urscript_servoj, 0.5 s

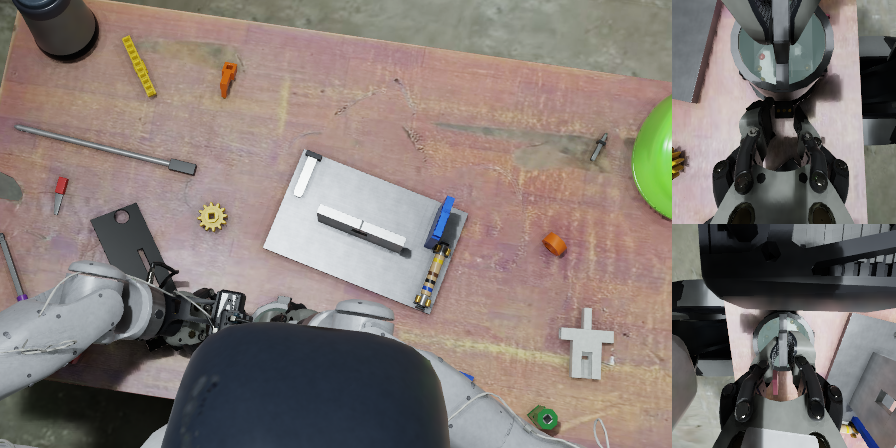R joints -72 -69 28 -108 -70 -25 66, 197 81 78, 0 51 -86, 100 -1 0, 12. L joints 82 -38 -40 -95 89 -39 5, 196 143 20, -1 -71 -70, -100 1 0, 25. Camera 181 -15 1303, 15 2 -99, 15 -99 0
servoj([-1.2506, -1.2095, 0.4873, -1.8802, -1.2257, -0.4350, 1.1459]) # right
rq_move(230) # right
servoj([1.4346, -0.6626, -0.6936, -1.6622, 1.5537, -0.6786, 0.0792]) # left
rq_move(202) # left

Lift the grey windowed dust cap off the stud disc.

servoj([-1.1461, -1.2161, 0.4581, -1.8136, -1.1351, -0.6605, 1.1375]) # right
rq_move(255) # right
servoj([1.4345, -0.6625, -0.6920, -1.6625, 1.5531, -0.6783, 0.0796]) # left
rq_move(255) # left
